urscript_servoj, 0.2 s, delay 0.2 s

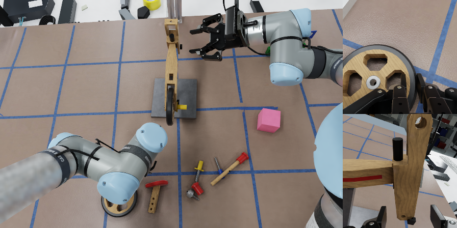R joints 84 -59 97 -146 -25 -94, 691 -61 220, 22 89 -40, 93 -7 35, 60. L joints -114 -103 -128 -64 114 -143, 286 212 27, -22 53 -82, 92 38 0, 18. Camera 179 -17 801, 41 4 -91, -2 -100 -6
servoj([1.4740, -1.0244, 1.6989, -2.5488, -0.4282, -1.6446]) # right
rq_move(79) # right
servoj([-1.9860, -1.8058, -2.2316, -1.1215, 1.9847, -2.4892]) # left
rq_move(203) # left

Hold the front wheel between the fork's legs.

rq_move(80) # right
servoj([-1.9861, -1.6795, -2.1741, -1.3017, 1.9847, -2.4890]) # left
rq_move(254) # left
